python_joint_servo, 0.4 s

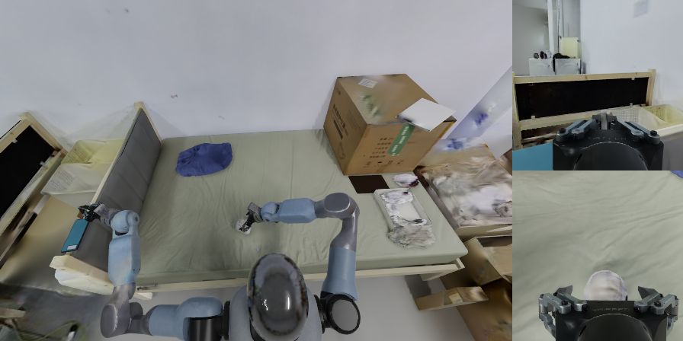R joints -136 -72 82 94 105 -20 4, 509 113 90, 25 52 -82, 90 -43 0, 102. L joints 42 -21 -34 -81 -73 20 -61, 482 865 403, 37 92 -14, 93 -37 0, 10. Camera -61 39 1261, 64 -2 -77, -6 -100 -2
right.servo_j([-2.382, -1.259, 1.438, 1.633, 1.829, -0.352, 0.066])
right.gripper.move(0.102)
left.servo_j([0.729, -0.372, -0.601, -1.417, -1.275, 0.356, -1.062])
left.gripper.move(0.010)

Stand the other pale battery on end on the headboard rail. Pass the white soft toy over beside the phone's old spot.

right.gripper.move(0.103)
left.servo_j([0.758, -0.386, -0.604, -1.413, -1.265, 0.330, -1.053])
left.gripper.move(0.000)
